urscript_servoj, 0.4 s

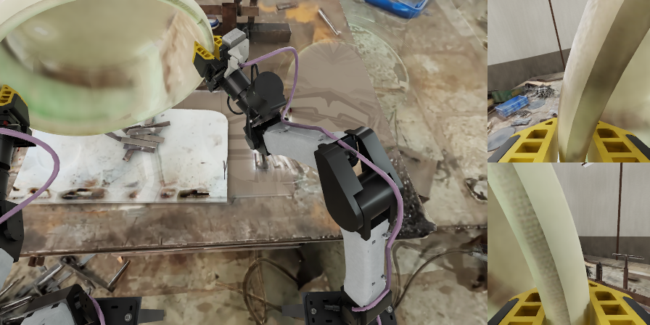R joints 30 124 82 66 -15 4, 505 47 307, 64 66 39, 70 -71 4, 22. L joints 19 52 33 27 10 9, 334 375 334, 98 15 13, 18 -97 -18, 21. Camera 5 -1 701, 48 -7 -88, -3 -100 7
servoj([0.5200, 2.1727, 1.4334, 1.1502, -0.2588, 0.0669]) # right
rq_move(196) # right
servoj([0.3307, 0.9087, 0.5736, 0.4743, 0.1754, 0.1627]) # left
rq_move(197) # left

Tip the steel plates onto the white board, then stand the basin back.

servoj([0.4355, 1.8183, 1.2147, 0.6159, -0.2797, 0.0661]) # right
rq_move(255) # right
servoj([0.1250, 0.9271, 0.8692, -0.2201, 0.0481, 0.0662]) # left
rq_move(255) # left
